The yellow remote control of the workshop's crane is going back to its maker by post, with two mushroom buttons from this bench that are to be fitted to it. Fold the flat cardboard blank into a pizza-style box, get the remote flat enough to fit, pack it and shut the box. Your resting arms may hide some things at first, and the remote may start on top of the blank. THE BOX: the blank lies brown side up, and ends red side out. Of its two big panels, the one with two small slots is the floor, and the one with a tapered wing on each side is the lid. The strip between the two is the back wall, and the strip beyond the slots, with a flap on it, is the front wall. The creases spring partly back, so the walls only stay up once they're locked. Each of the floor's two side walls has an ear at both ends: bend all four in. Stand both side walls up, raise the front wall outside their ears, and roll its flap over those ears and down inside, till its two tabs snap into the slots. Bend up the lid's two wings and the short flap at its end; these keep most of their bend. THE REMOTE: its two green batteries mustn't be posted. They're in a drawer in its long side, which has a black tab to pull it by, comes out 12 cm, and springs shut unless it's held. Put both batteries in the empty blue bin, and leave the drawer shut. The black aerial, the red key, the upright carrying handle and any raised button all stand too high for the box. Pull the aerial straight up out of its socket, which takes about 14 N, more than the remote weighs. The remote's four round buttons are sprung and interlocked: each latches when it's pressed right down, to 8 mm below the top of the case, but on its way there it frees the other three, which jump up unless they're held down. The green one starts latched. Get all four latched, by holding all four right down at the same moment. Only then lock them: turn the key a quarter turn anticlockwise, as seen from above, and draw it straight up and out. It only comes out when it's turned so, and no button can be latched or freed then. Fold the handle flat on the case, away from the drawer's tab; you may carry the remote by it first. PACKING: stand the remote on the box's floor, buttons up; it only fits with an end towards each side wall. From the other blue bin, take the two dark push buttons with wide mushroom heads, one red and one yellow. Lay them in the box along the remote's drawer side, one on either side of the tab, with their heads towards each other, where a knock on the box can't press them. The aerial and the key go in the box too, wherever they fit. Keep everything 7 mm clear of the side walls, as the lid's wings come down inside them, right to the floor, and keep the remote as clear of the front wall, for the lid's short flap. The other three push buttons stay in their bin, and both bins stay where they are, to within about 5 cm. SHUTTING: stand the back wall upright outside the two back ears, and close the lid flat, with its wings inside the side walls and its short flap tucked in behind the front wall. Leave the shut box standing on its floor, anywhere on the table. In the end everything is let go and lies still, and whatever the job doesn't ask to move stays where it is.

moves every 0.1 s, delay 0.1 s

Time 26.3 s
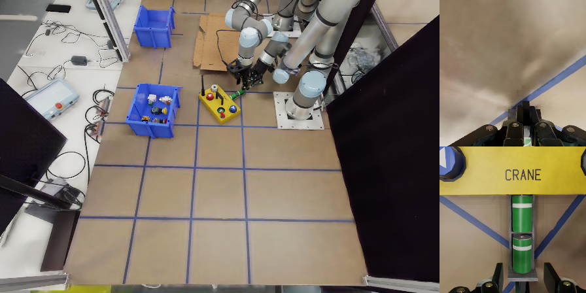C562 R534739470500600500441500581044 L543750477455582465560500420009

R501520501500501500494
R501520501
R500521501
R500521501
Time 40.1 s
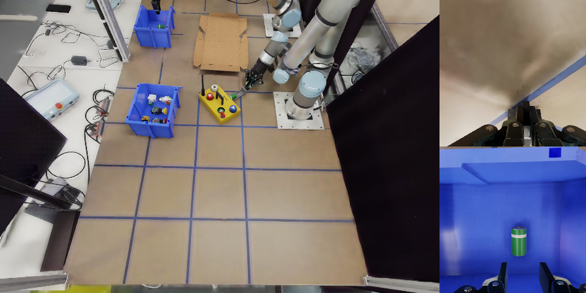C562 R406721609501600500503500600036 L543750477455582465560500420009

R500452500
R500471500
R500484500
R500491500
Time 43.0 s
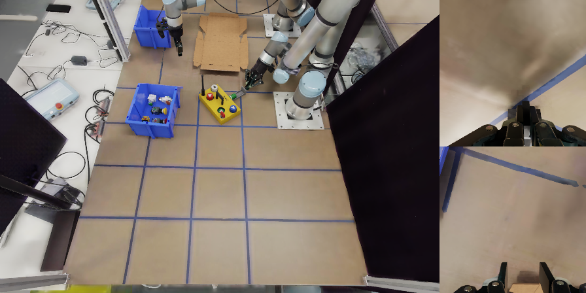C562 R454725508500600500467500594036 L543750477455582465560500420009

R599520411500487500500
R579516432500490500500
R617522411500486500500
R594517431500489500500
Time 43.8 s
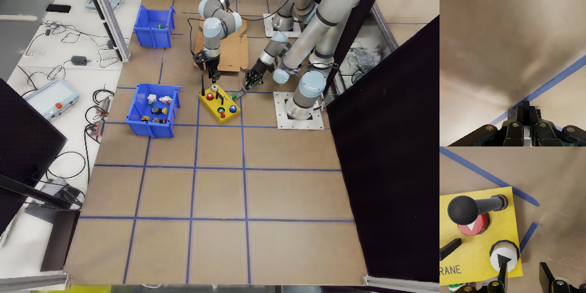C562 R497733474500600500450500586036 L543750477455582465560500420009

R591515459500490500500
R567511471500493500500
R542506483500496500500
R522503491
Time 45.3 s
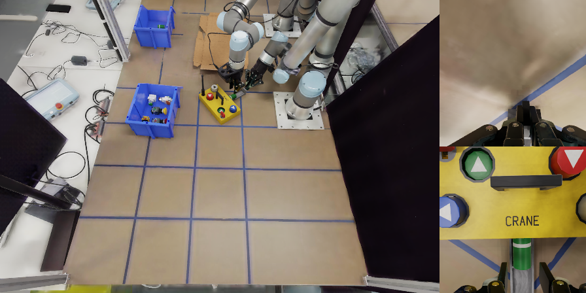C562 R523738462500600500442500581036 L543750477455582465560500420009

R500520501 L502500501
R500524501
R500522501
R500523501
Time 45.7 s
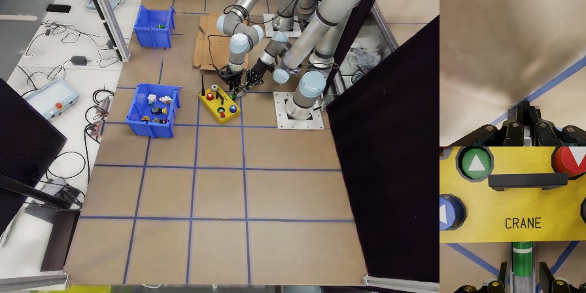C562 R523741462500600500442500581036 L543750477455582465560500420009

R500524501
R500524501
R500525501
R500520501
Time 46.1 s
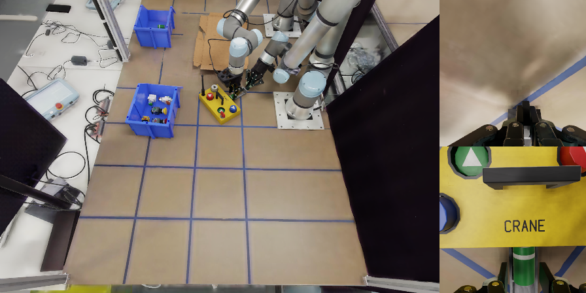C562 R523746462500600500442500581036 L543750477455582465560500420009

R499515501
R499510501
R499506501
R499505501500499500463
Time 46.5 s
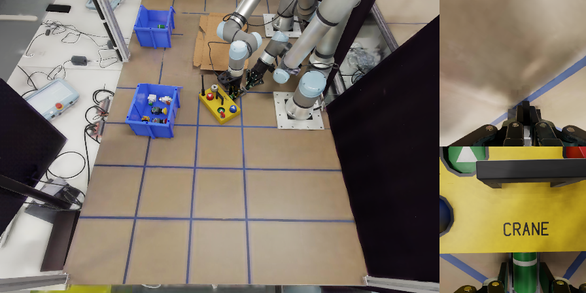C562 R523750462500600500442500581036 L543750477455582465560500420009

R500504501500499500463
R500503501500499500463
R500502501
R500501501500500500474
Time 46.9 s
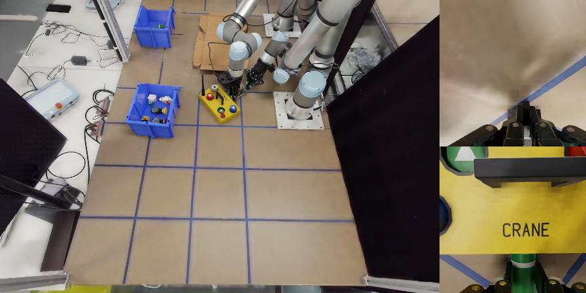C562 R523750462500600500441500581025 L543750477455582465560500420009

R500500501500500500475
R500500501501500500475
hold
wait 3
R501494500
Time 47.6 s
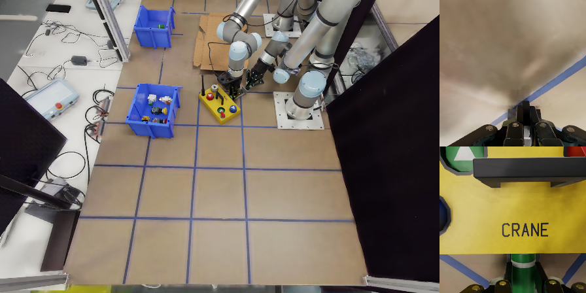C562 R523750463500600500441500581025 L543750477455582465560500420009

R501488500
R501482500
R501476500
R501472499
R501471499
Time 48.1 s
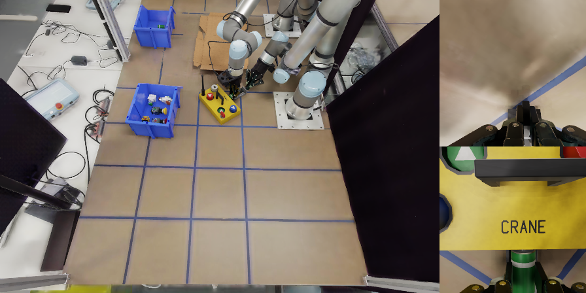C562 R523748463500600501441499581025 L543750477455582465560500420009

R501471499
R501474499
R500474500
R499474500
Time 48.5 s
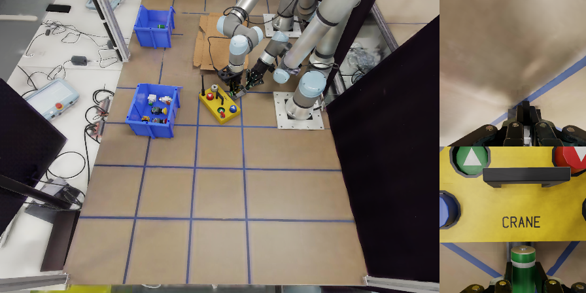C562 R523742463500600501441499581025 L543750477455582465560500420009

R499473501
R498472502
R497471502
R497471503
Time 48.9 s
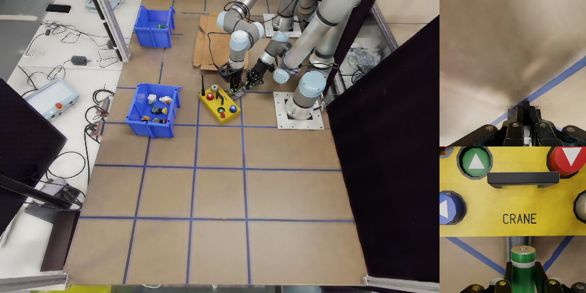C562 R523737464500600501441499581025 L543750477455582465560500420009

R497471503
R497473502
R496475504
R496477505
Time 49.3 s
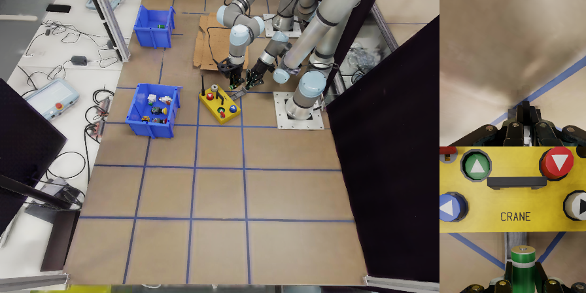C562 R522731464500600501441499581025 L543750477455582465560500420009

R495479506
R495481506
R495483505
R495484505
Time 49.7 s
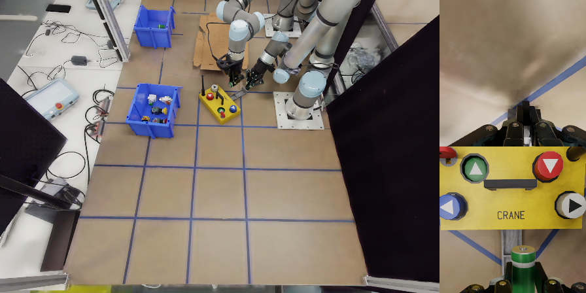C562 R521727466500600501441499581025 L543750477455582465560500420009

R496485504
R496486504
R497487504
R497488504
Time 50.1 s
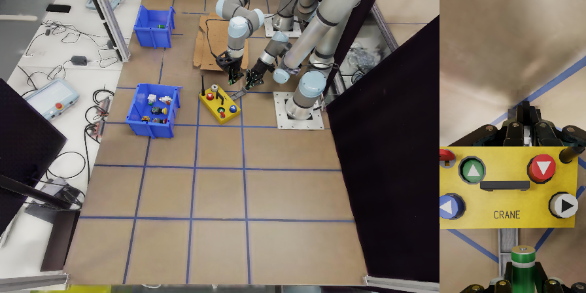C562 R520724467500600501441499581025 L543750477455582465560500420009

R497489503
R497489503
R497490502
R498490502
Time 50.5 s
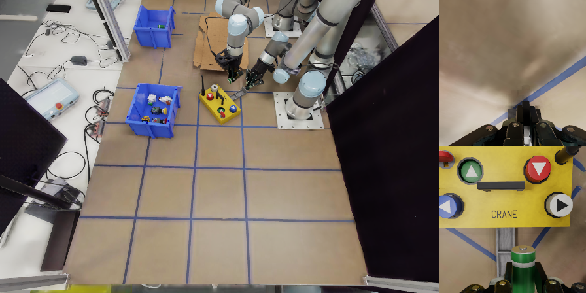C562 R519723468500600501441499581025 L543750477455582465560500420009

R498491502
R498491502
R498492502
R498492501
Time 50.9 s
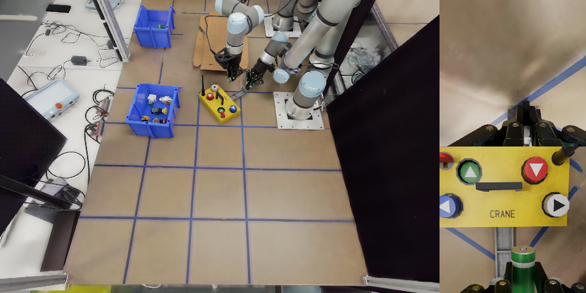C562 R519722469500600501441499581025 L543750477455582465560500420009

R498492501
R499492501
R499492501
R499492501
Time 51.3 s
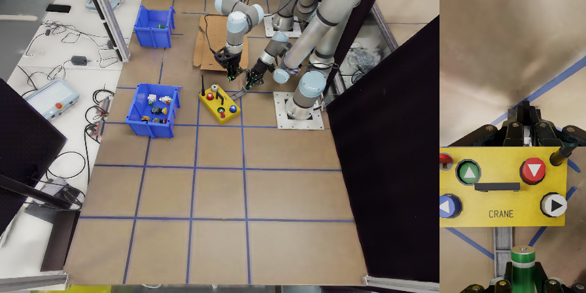C562 R519721469500600501441499581025 L543750477455582465560500420009

R498492501
R498492502
R498492501
R499493501
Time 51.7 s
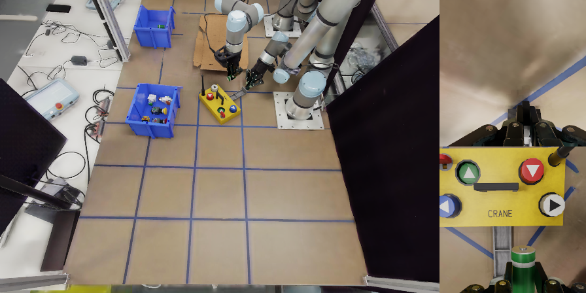C562 R518720469500600501441499581025 L543750477455582465560500420009

R499494500
R500495500
R500495500
R500495500
R500496500
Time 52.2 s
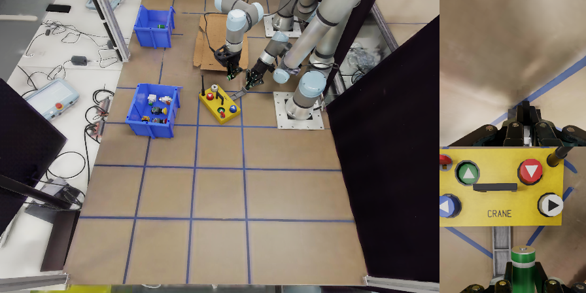C562 R518719470500600501441499581025 L543750477455582465560500420009

R500497500
hold
hold
hold
